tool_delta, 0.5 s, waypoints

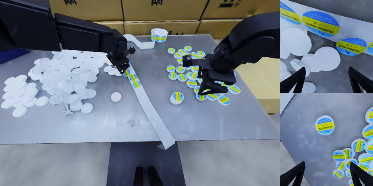R 227 277 190, -1 100 0, 27 0 96, 77. L -129 380 376, -20 98 5, 64 17 -75, 73. Base. Camera 428, -1 87 49, 100 1 0

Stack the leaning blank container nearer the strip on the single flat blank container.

R500500500500500500501 L502496502502499502499 B500500500
